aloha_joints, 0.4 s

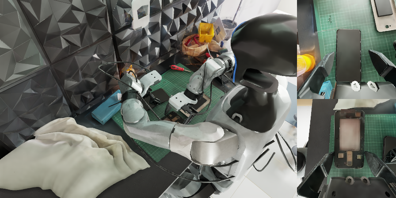R joints -56 -42 56 -37 57 63 9, 183 23 43, 3 60 -80, 100 -3 1, 74. L joints -77 35 -73 32 -31 15 -66, 322 1 34, -12 -57 -81, -98 18 2, 81. Camera -38 367 663, 45 -43 -78, -69 -73 0
[-1.352, 0.609, -1.276, 0.563, -0.537, 0.268, -1.151, 0.98, -0.980, -0.741, 0.984, -0.639, 1.002, 1.104, 0.158, 0.90]

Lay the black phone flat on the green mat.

[-1.352, 0.611, -1.274, 0.560, -0.536, 0.271, -1.142, 1.00, -1.037, -0.628, 0.994, -0.578, 1.075, 1.258, 0.059, 0.74]
